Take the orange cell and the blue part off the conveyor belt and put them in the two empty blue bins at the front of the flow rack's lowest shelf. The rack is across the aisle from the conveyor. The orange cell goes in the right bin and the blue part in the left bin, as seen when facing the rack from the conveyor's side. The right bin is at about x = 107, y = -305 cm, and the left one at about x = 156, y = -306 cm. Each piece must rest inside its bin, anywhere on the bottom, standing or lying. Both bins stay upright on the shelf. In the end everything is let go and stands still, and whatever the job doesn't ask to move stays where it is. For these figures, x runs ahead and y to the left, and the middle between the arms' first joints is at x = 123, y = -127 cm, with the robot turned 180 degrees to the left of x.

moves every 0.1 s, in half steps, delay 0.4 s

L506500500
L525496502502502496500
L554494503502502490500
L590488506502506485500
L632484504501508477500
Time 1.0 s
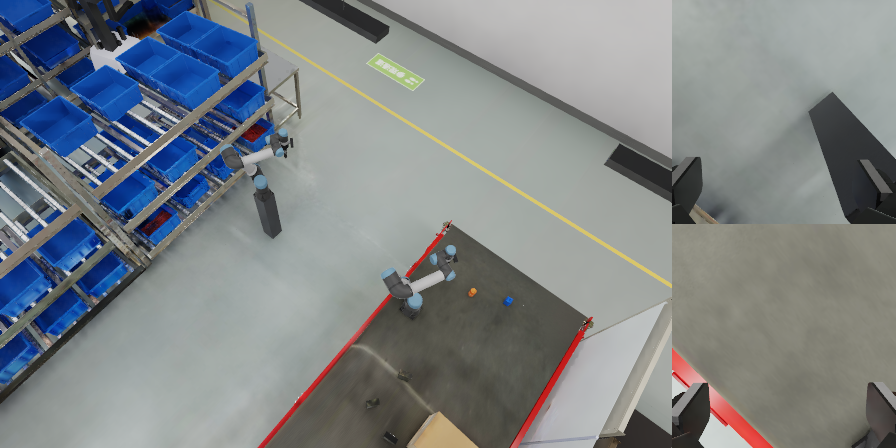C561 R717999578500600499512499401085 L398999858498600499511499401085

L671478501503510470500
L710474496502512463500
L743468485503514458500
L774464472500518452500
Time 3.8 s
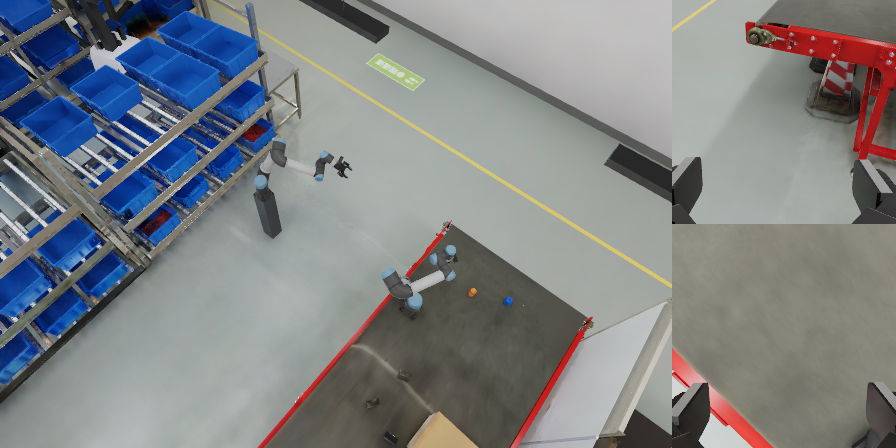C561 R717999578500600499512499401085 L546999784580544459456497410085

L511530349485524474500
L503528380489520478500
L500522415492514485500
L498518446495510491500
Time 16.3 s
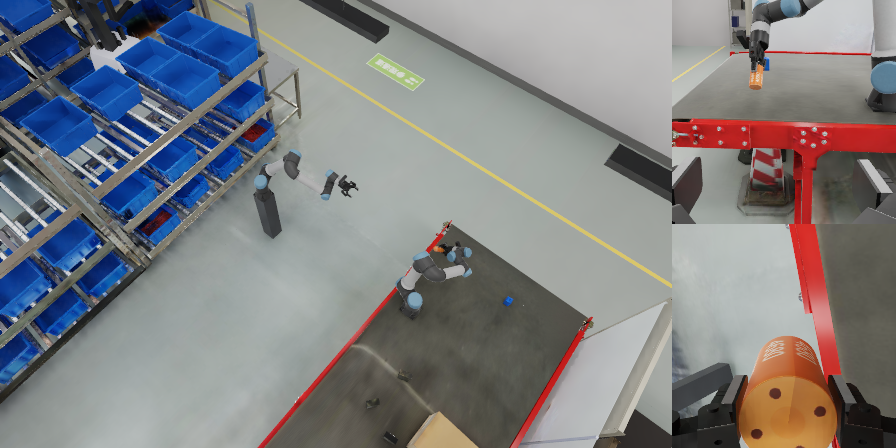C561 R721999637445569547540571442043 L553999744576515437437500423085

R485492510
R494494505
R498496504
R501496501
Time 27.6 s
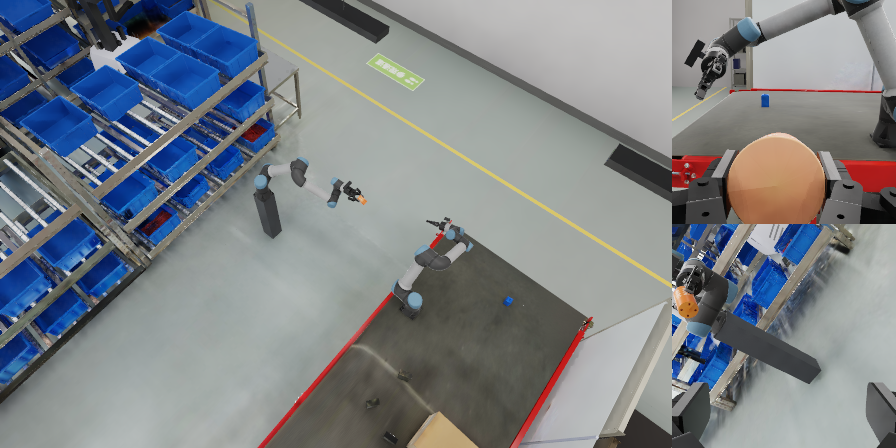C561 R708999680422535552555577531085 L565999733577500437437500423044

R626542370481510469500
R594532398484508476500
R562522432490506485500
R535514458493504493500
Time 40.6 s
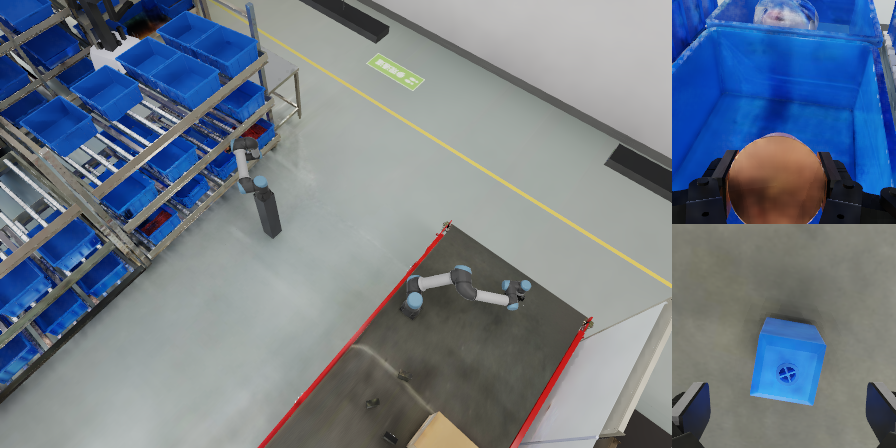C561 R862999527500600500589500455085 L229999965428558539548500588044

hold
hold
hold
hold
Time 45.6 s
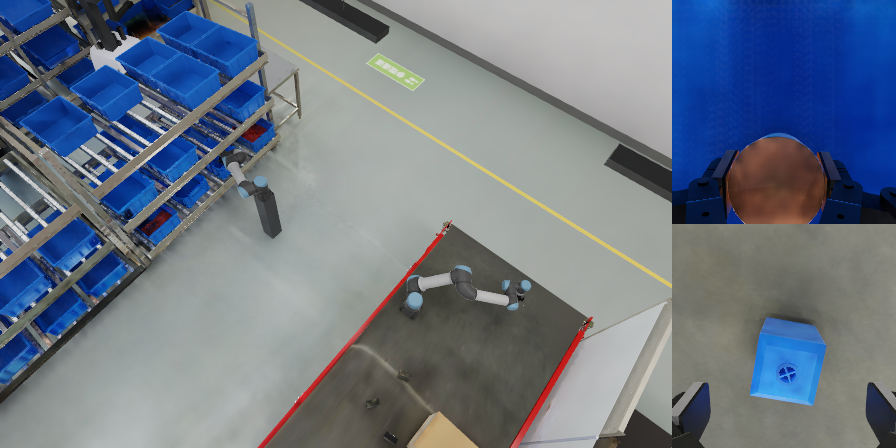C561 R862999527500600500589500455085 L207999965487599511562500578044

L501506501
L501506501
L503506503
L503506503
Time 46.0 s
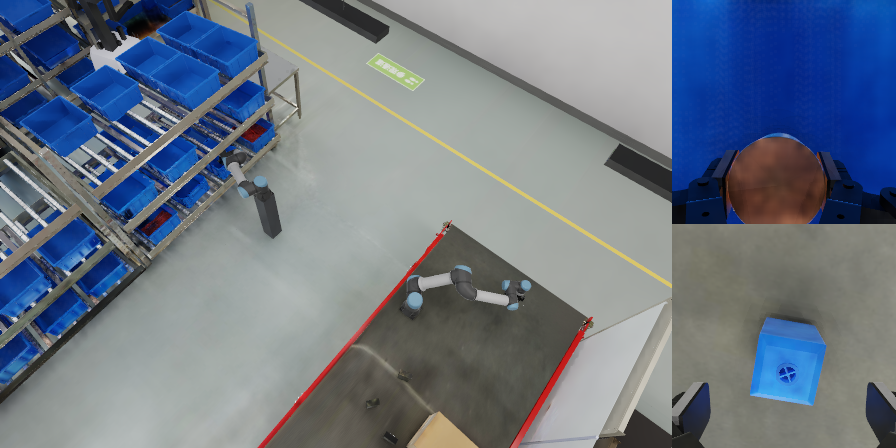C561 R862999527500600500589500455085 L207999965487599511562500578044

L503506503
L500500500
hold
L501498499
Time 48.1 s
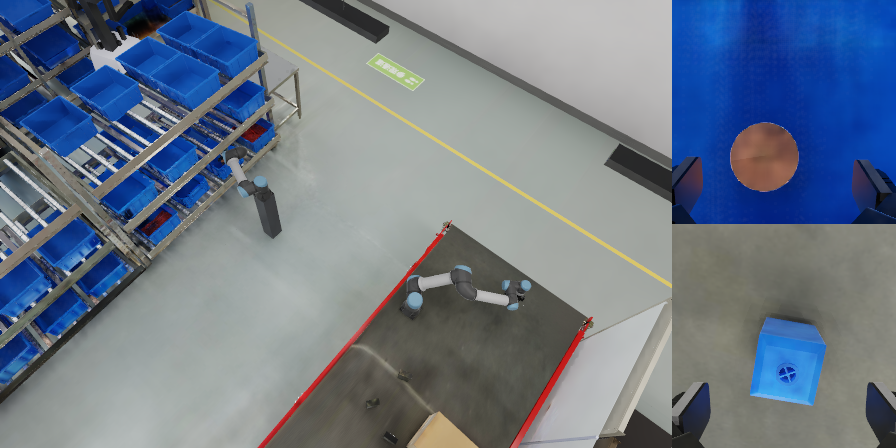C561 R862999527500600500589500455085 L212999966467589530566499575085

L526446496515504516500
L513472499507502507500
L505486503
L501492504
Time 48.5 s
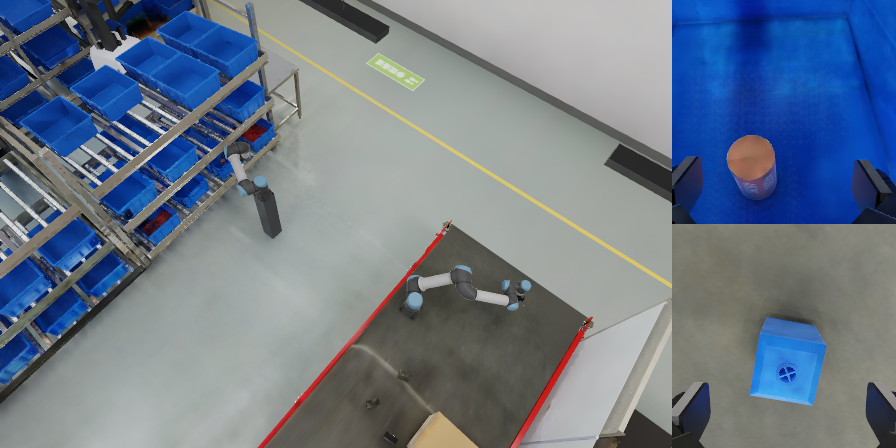C561 R862999527500600500589500455085 L219999964454577544569500572085

L501494504
L500498503
hold
hold
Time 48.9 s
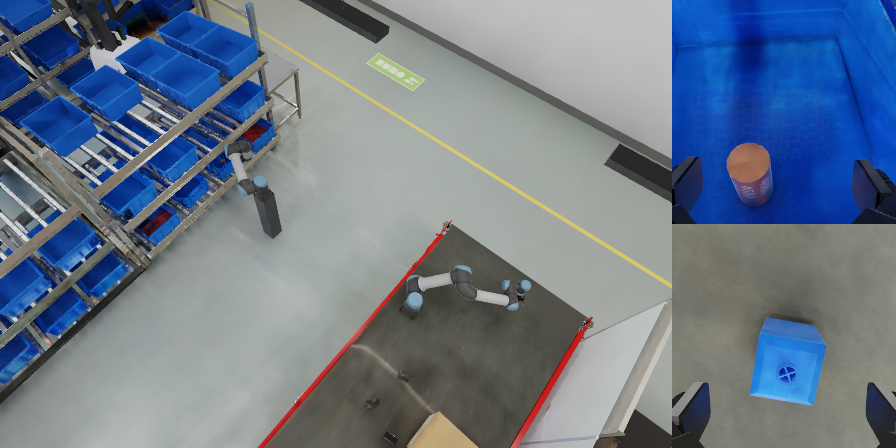C561 R862999527500600500589500455085 L220999964453575546570500572085

hold
L512500508500502500500
L551494527503508500500
L613486552503518500500
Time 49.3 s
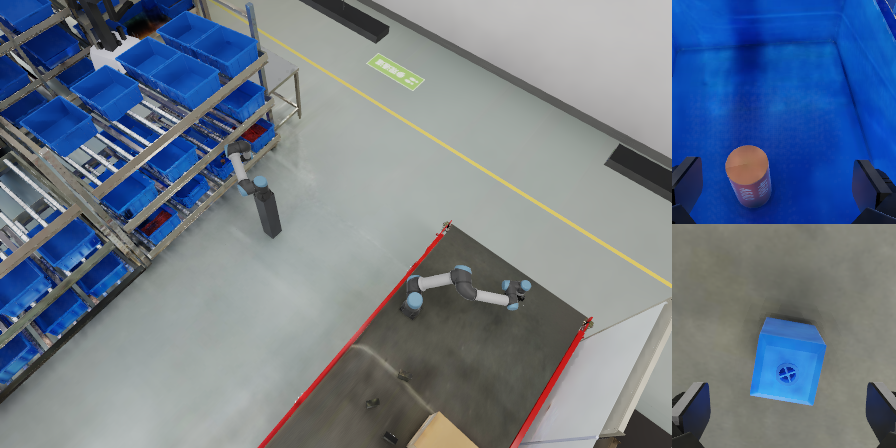C561 R862999527500600500589500455085 L221999964453575546570500572085

L691476580506532500500
L773464601507546499500
L736468583506540498500
L797460585507548496500
L725468558506536498500
L797458555507548496500
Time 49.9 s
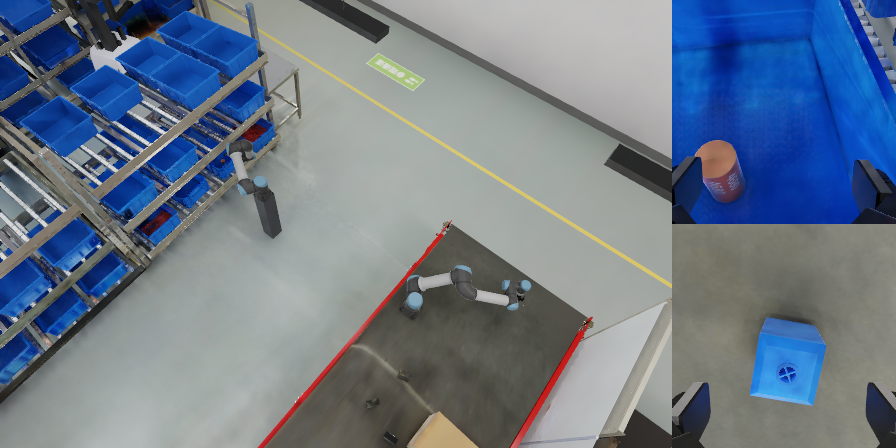C561 R862999527500600500589500455085 L235999971457574551576499565085

L730466537506538498500
L814454529507552496500
L747464517506542498500
L830450499507556496500
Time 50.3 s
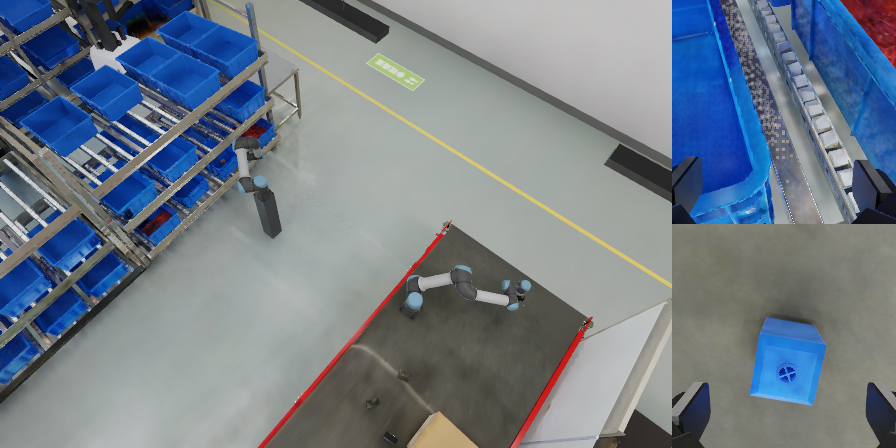C561 R862999527500600500589500455085 L267999981467573560586497551085

L757460492506544498500
L835444466507558496500
L760456465506544498500
L830442430506558495500
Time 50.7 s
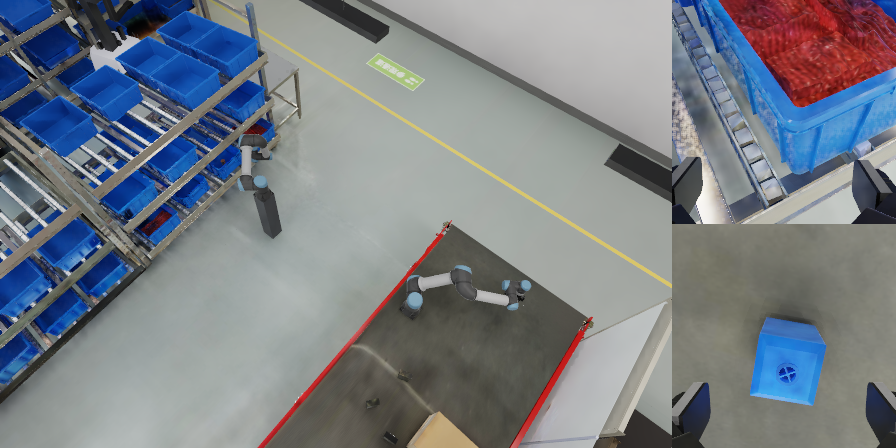C561 R862999527500600500589500455085 L300999985480571567594495533085

L755454438506546495500
L817440396507558493500
L742452414506546495500
L793438369505558493500
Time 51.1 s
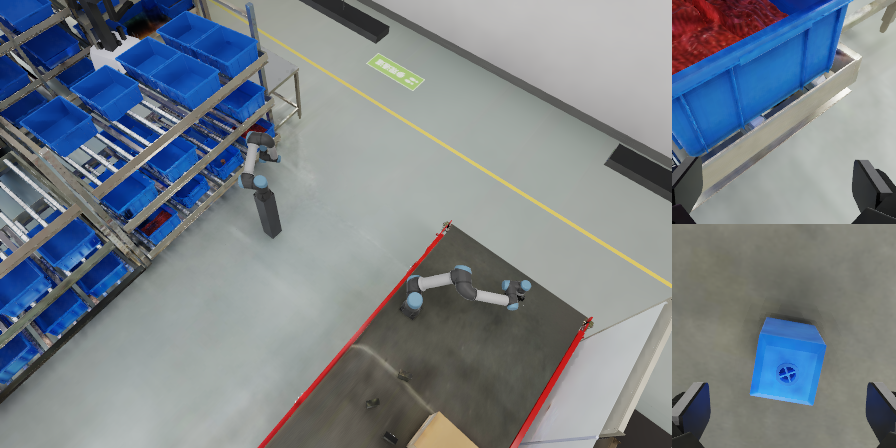C561 R862999527500600500589500455085 L336999982496570572599493513085

L723452393503546495500
L763438348505556493500
L699452378503544495500
L730440334505554493500
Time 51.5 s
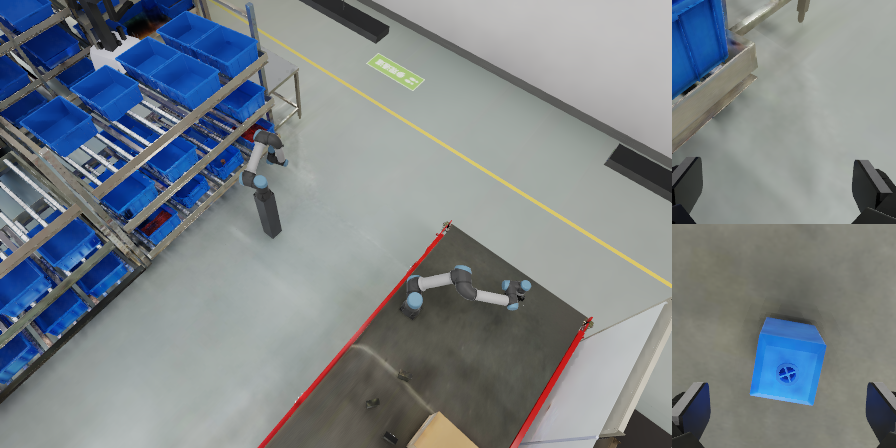C561 R862999527500600500589500455085 L369999972513568573599491491085

L671454370503542495500
L693444332505550493500
L699436306505554493500
L657448340503544495500
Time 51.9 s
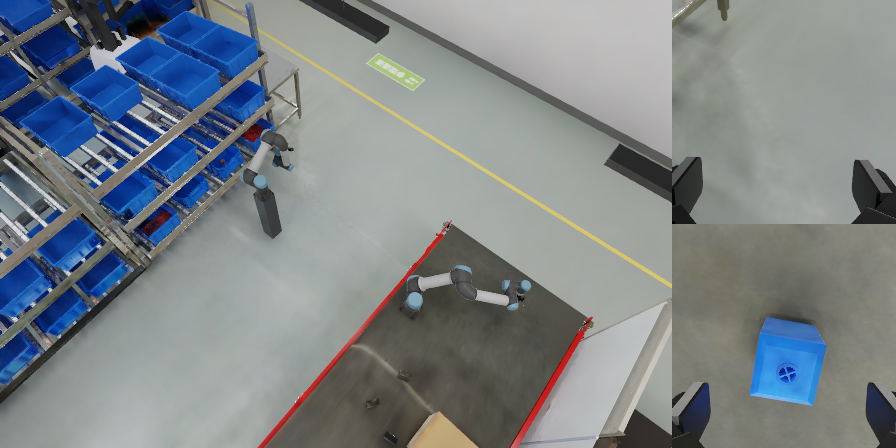C561 R862999527500600500589500455085 L398999956530566569595489470085

L653446325503546495500
L632448330502544493500
L613452341502540493500
L587460369502534496500
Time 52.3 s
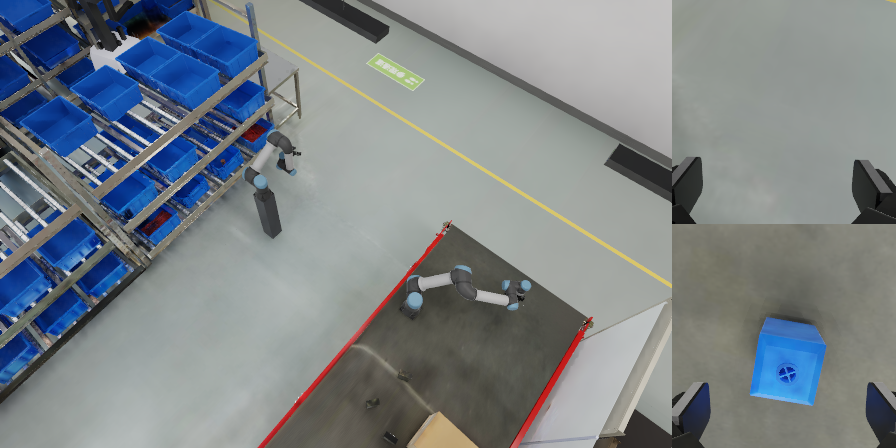C561 R862999527500600500589500455085 L421999937545564563586487451085

L557474410500522497500
L532484445501514499500
L516492470500508500500
L508496485
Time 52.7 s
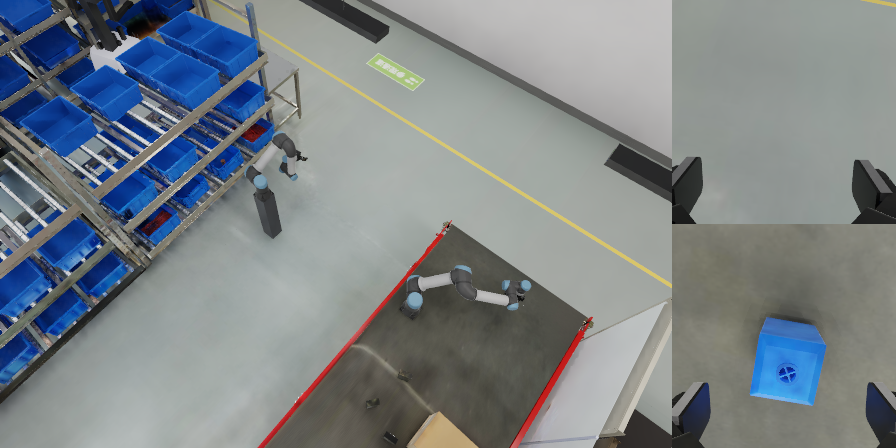C561 R862999527500600500589500455085 L438999916557562554576485436085

L503498492
L502500496
hold
hold
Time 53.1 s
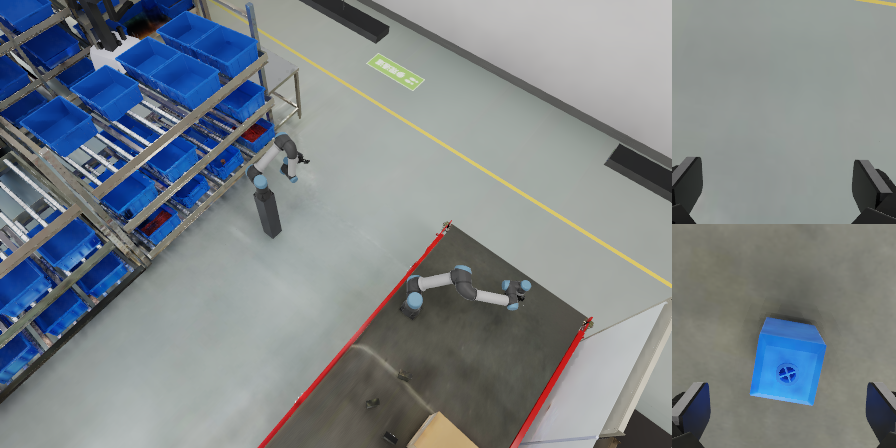C561 R862999527500600500589500455085 L441999911560561552573485433085

hold
L526496493500504497500
L603476468502520493500
L715444423507544486500
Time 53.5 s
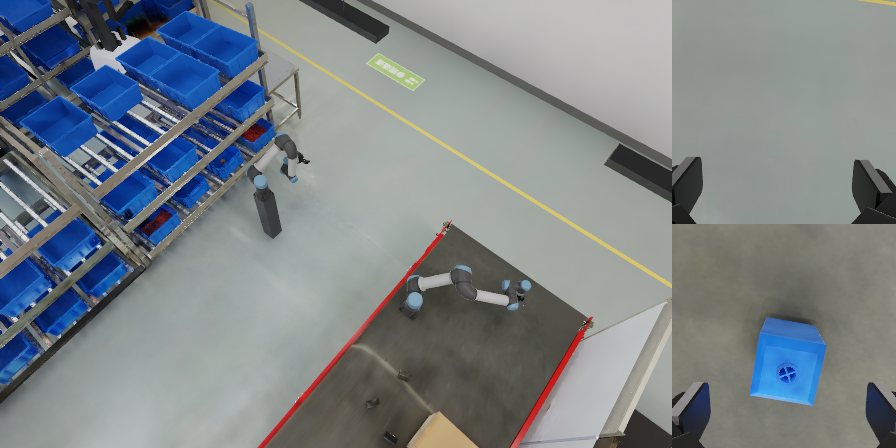C561 R862999527500600500589500455085 L441999911560561551572485432085

L703446428507542486500
L803406363511564479500
L741420383510552484500
L684436407508540488500
L759392330510558481500
L706412358508546485500
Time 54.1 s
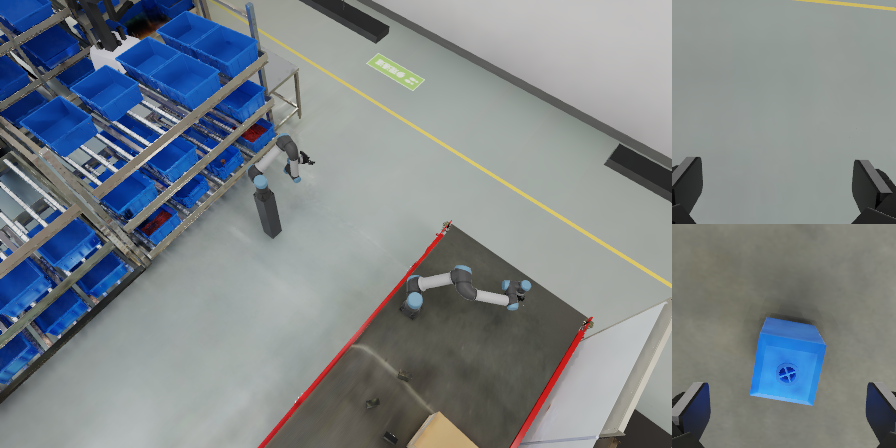C561 R862999527500600500589500455085 L467999901572556540557484420085

L666426383505538488500
L745368281508562479500
L694390318507550483500
L658406347505542485500
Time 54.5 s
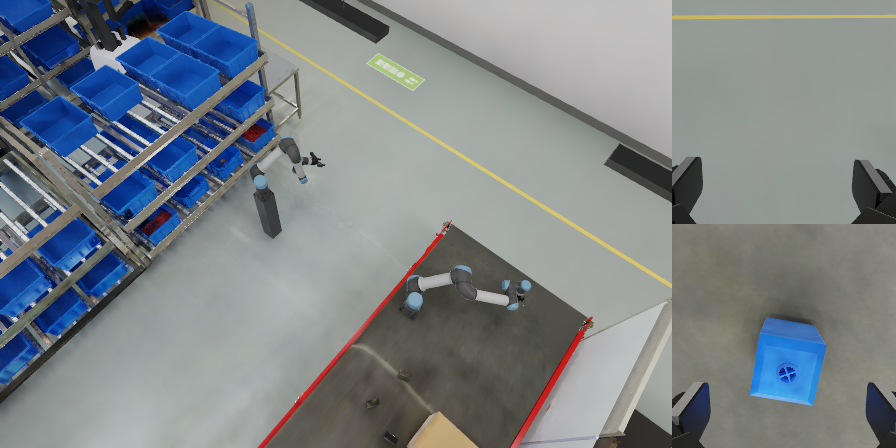C561 R862999527500600500589500455085 L490999887581551527541483410085

L717342232509564476500
L670368278507552481500
L635390317505542485500
L668324197507564475500
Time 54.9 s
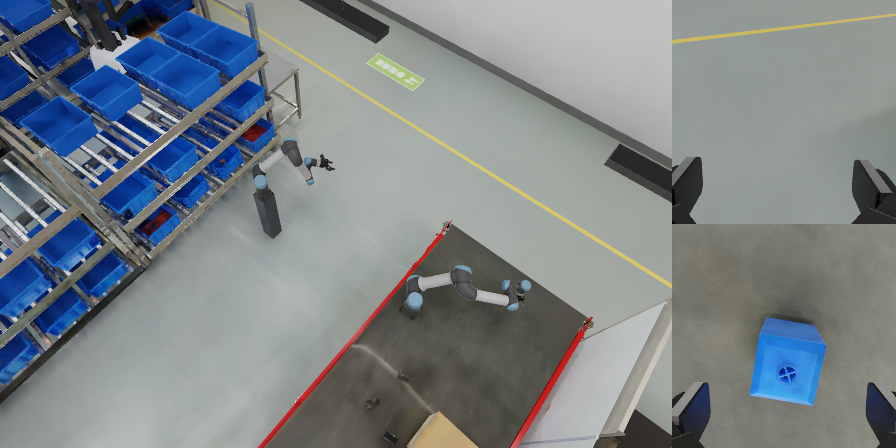C561 R862999527500600500589500455085 L517999864589544509518484403085

L627356254506550479500
L600380299504540483500
L611316191506560473500
L581352253504548480500
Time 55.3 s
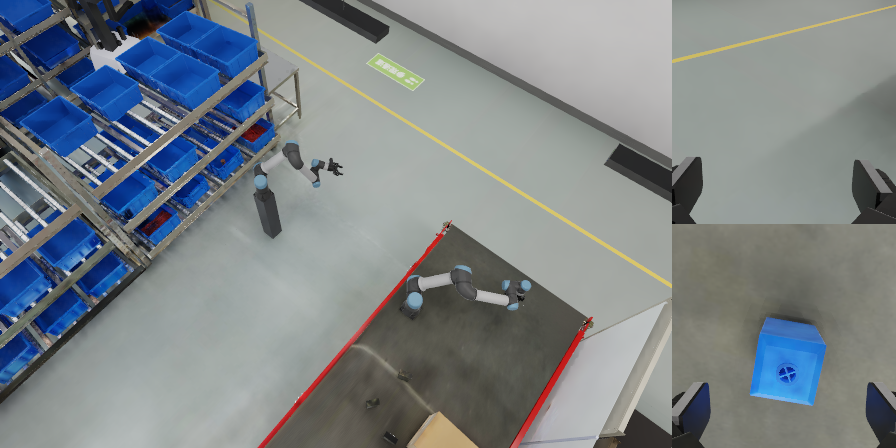C561 R862999527500600500589500455085 L534999841592538493498486401085

L562378298504538483500
L555324212504554478500
L537360273503542482500
L526386317502534485500
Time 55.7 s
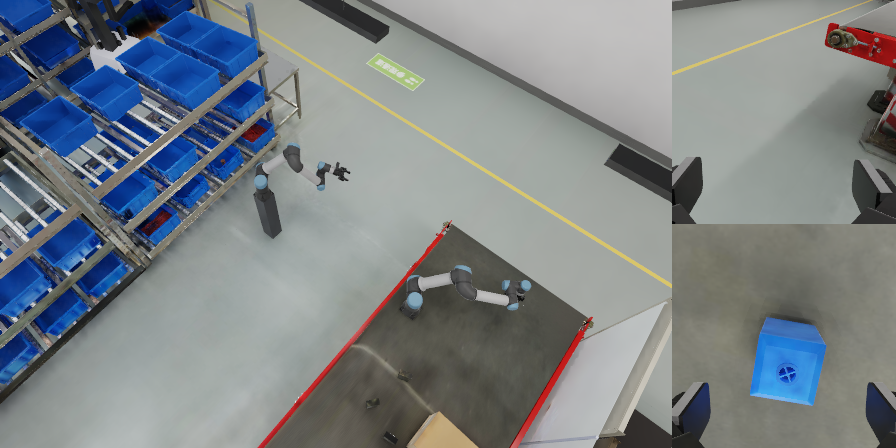C561 R862999527500600500589500455085 L549999806591530471473490404085

L512346257503544479500
L506378313501534483500
L495350267501542480500
L491384324501532483500
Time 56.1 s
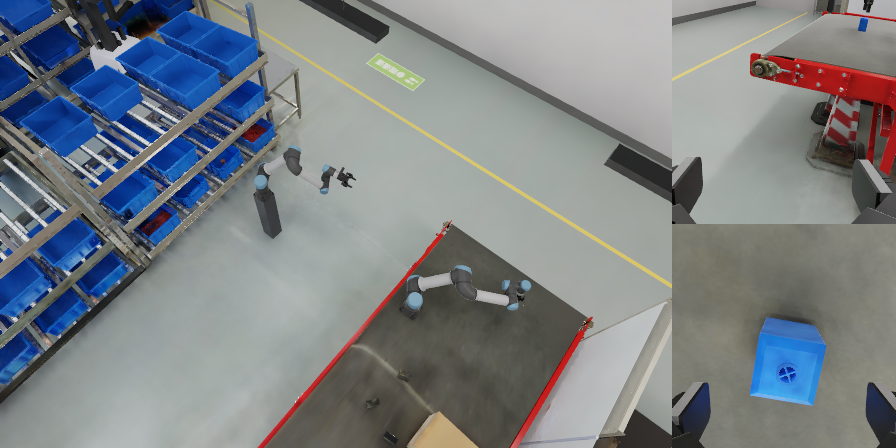C561 R862999527500600500589500455085 L554999779586524455456493411085

L488396345501528486500
L491426396499518490500
L494450436499512493500
L496470466499506496500
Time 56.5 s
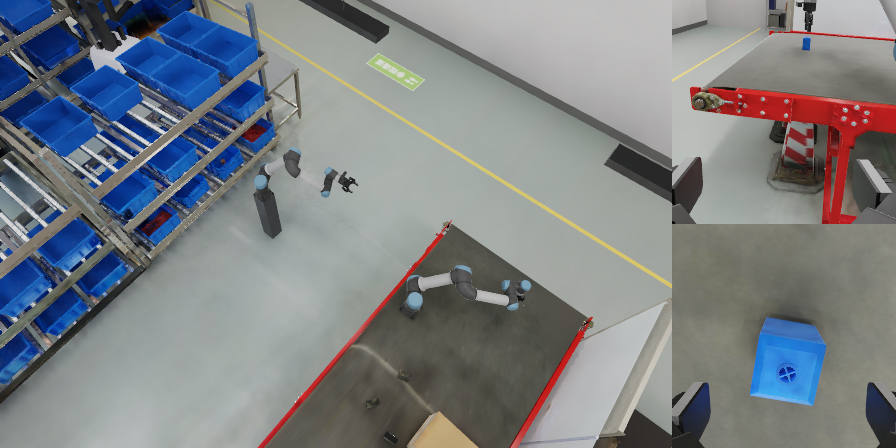C561 R862999527500600500589500455085 L554999754580519442442498419085

L498482483
L501488492
L502490496
L501492499
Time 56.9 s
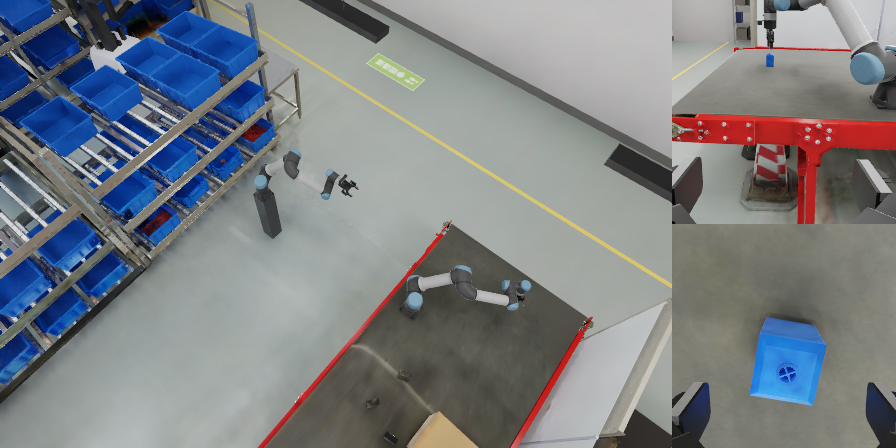C561 R862999527500600500589500455085 L553999744576516438437499422085

L501494501
hold
hold
hold
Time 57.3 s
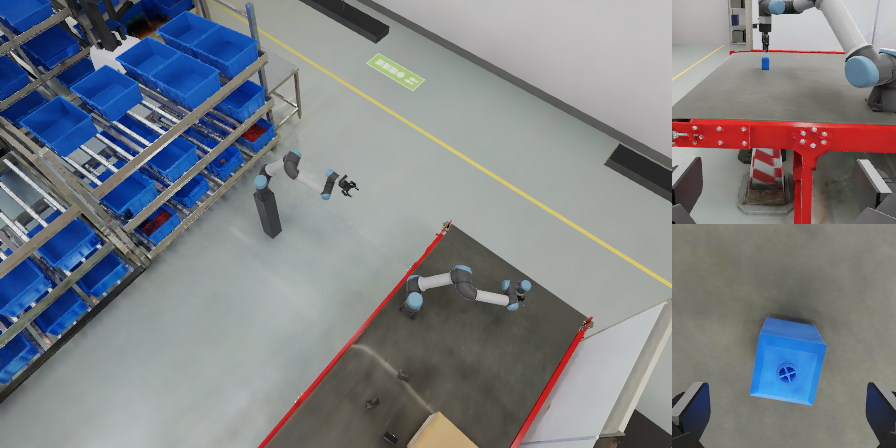C561 R862999527500600500589500455085 L553999743576516437436500423085

hold
hold
R500512500501510499500
R499524501501520499500
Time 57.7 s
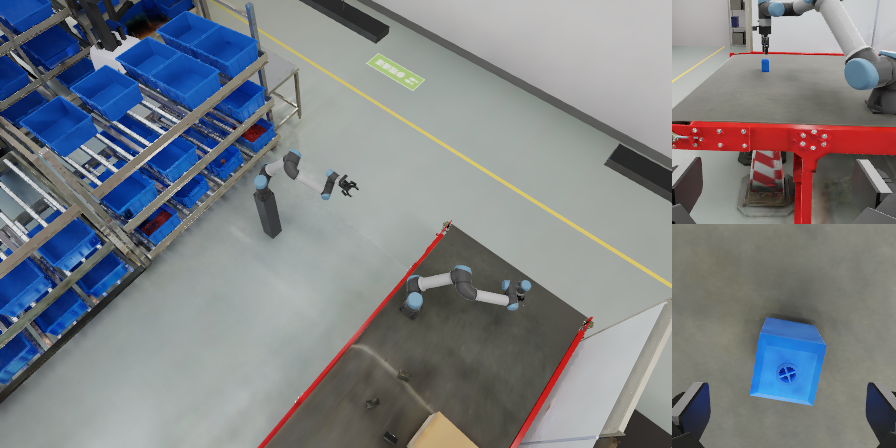C561 R862999527500600500589500455085 L553999743576515437436500423085

R499534501501526499500
R499542499501530499500
R499546499500526500500
R499550499500524500500
R499550499500516500500
R499552499500512500500
R499552499500508500500
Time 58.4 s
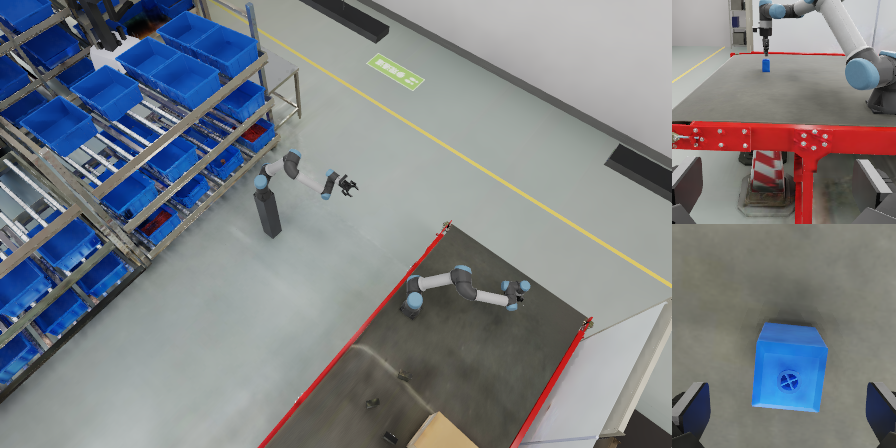C561 R861999527500600500583500445085 L553999743576515437437500423085

R501552499
R501540499500502500460
R501528499500502500460
R499518499500500500460
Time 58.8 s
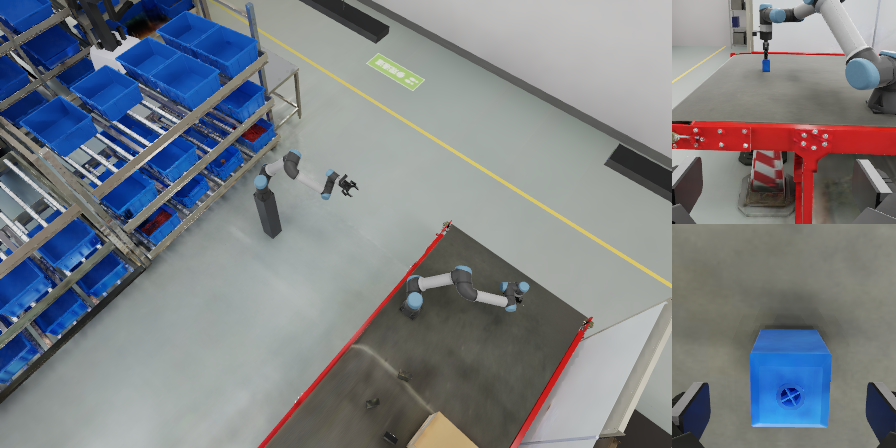C561 R861999527500600500580500441085 L553999744576515437437500423085

R499512499
R499508499500500500460
R499506499500500500460
R499504499500500500460
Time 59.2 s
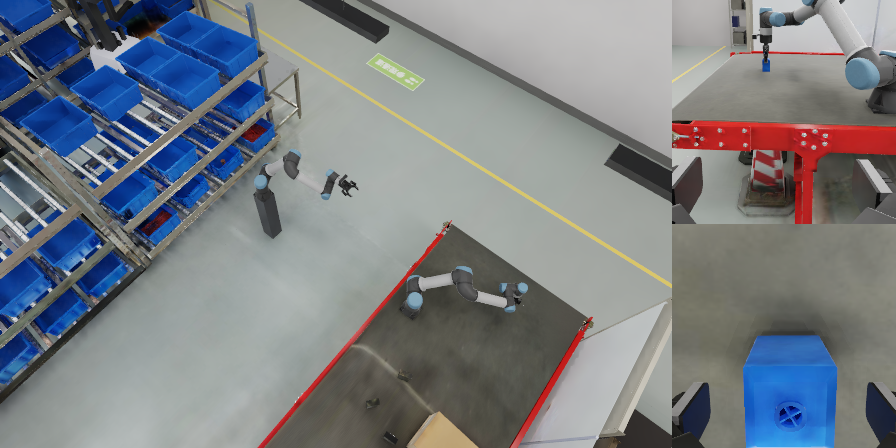C561 R862999527500600500580500440069 L553999744576516437437500423085

R499504499500500500460
R496462498501500501460
R496426498501500501460
R486382505
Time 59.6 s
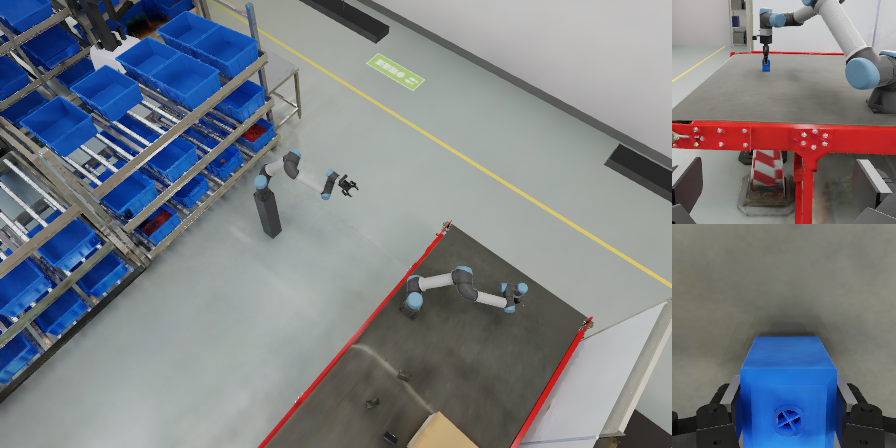C561 R861999527500600500580500440044 L553999744576516437437500423085

R479344513
R482362513
R487394512
R492428509
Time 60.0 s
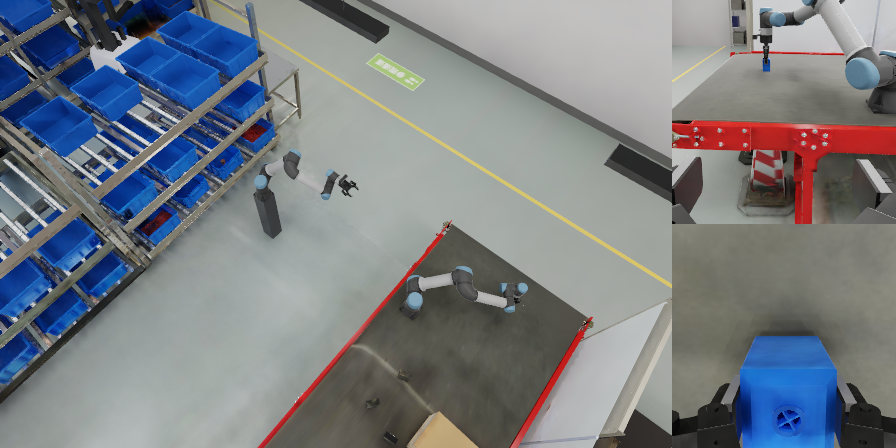C561 R860999527499600500580501440044 L553999744576516437437500423085

R497454505
R500468506
R501474504
R503478503
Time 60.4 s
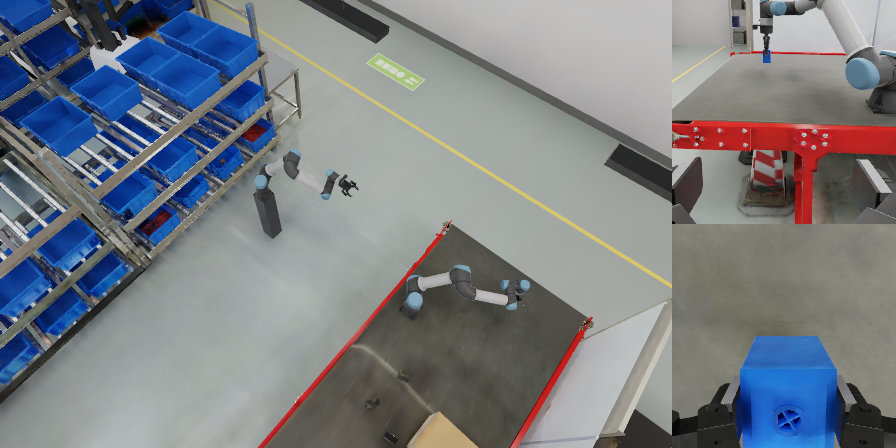C561 R858999528499600501580501440044 L553999744576516437437500423085

R503484503
R501492501
hold
hold
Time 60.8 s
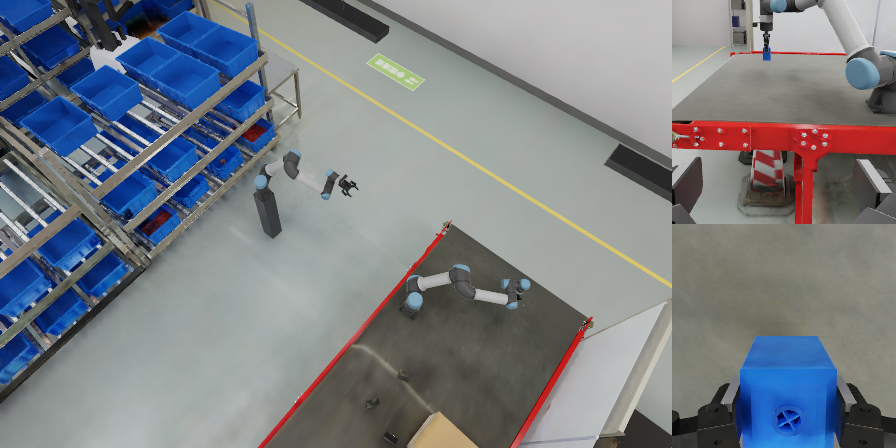C561 R858999529499600501580501440044 L553999744576516437437500423085

R500506500
R499506499
R499506499
R499506499
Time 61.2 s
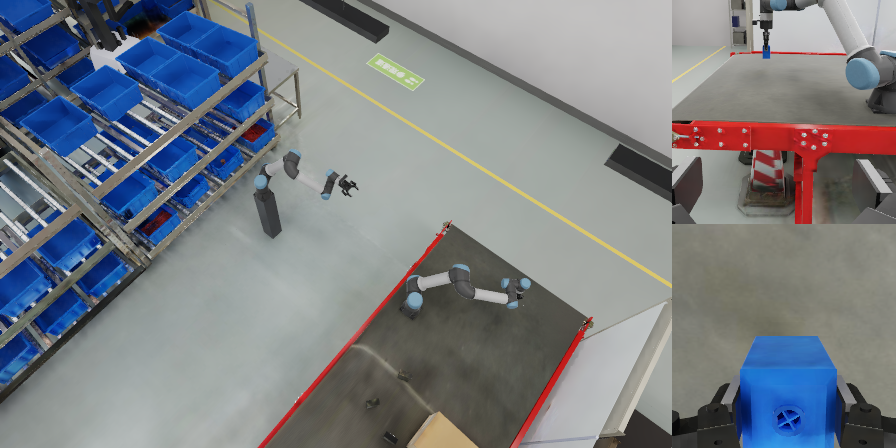C561 R858999529500600501580500440044 L553999744576516437437500423085

R499506499
R499504499
R499504499
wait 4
R490500525503498500490
R456498592512490505490
R400492689526480512490
R405488680526482512490
R339478765538474519490
R367480708530478516490
R288470786542470524490
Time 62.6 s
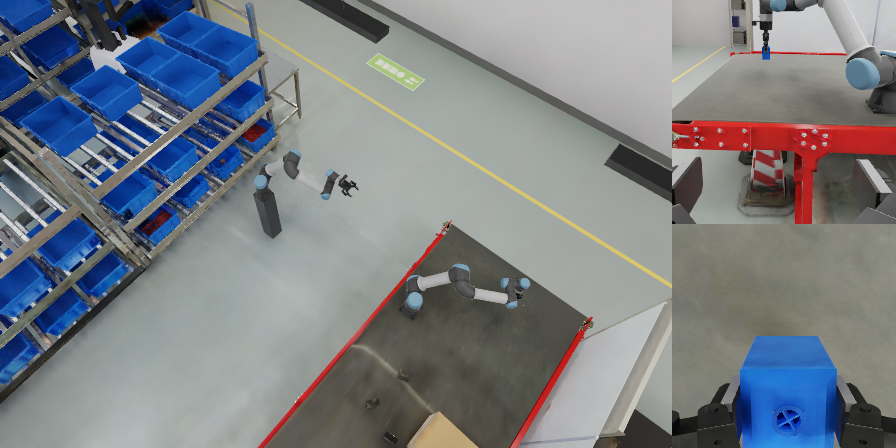C561 R856999534499600503581503441044 L553999744576516437437500423085

R326472723533476519490
R363476669526482514490
R286466723535476522490
R328470673527482519490
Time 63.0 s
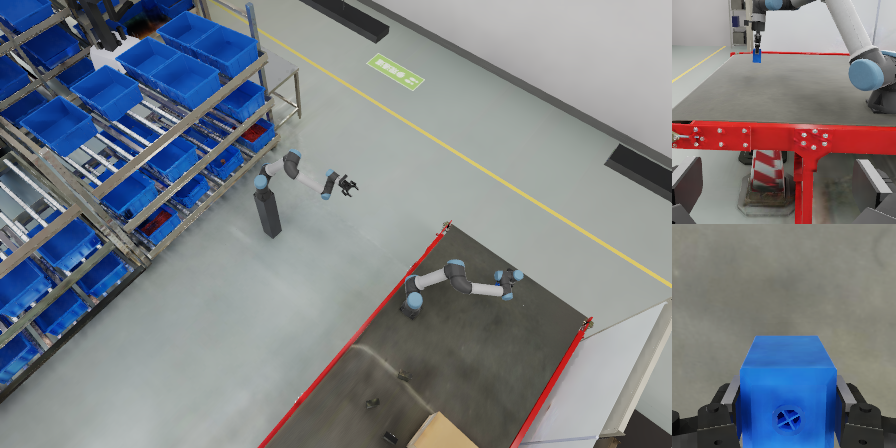C561 R839999562490598517585517451044 L553999744576516437437500423085

R218456743542474532490
R267462692534478526490
R318468645526484520490
R243456671534480529490
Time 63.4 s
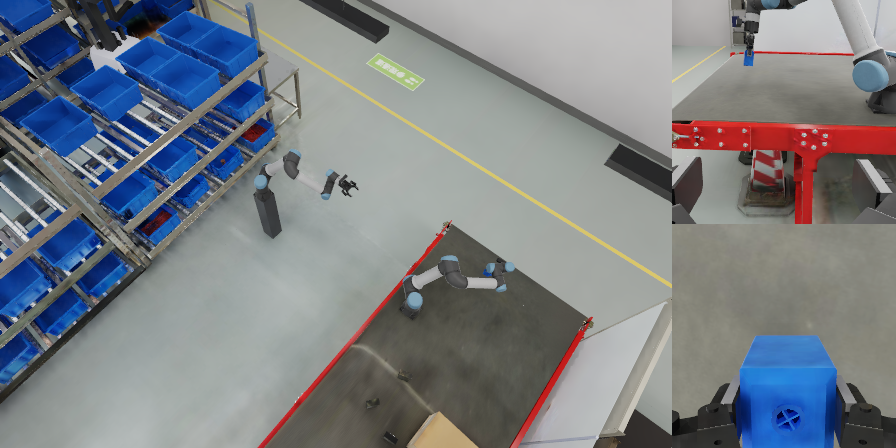C561 R818999587480594529588530462044 L553999744576516437437500423085

R296464629526484523490
R199450664535478533490
R258458625527484527490
R316468591521488521490
